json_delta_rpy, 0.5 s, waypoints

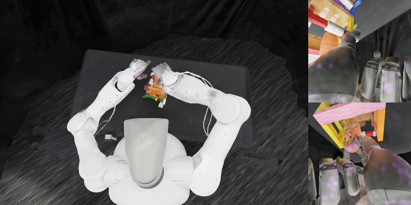R 515 -35 255, 16 2 -99, -95 -27 -16, 26, tips -44 -79 198, -44 -116 199, -24 -78 98, -3 -82 92, 18 -87 80. L 585 39 218, 34 -20 -92, 90 -19 38, 57, tips -51 61 200, -50 128 200, -25 75 101, -5 78 96, 15 80 86. Camera 42 -27 1288, 30 1 -96, 2 -100 -1

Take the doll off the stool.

{"right": {"position": {"x": 0.7, "y": -6.5, "z": 46.6}, "rotation": {"roll": 0.0, "pitch": 0.0, "yaw": -0.5}, "grip": 0.00, "ring": {"ring_x": 0.0, "ring_y": -0.1, "ring_z": -0.1}}, "left": {"position": {"x": -0.1, "y": -0.2, "z": 0.0}, "rotation": {"roll": 0.0, "pitch": -0.1, "yaw": 0.0}, "grip": 0.62, "thumb": {"thumb_x": 0.1, "thumb_y": 0.4, "thumb_z": 0.0}, "index": {"index_x": 0.3, "index_y": -0.8, "index_z": -0.1}, "little": {"little_x": -0.1, "little_y": 0.1, "little_z": -0.1}}}
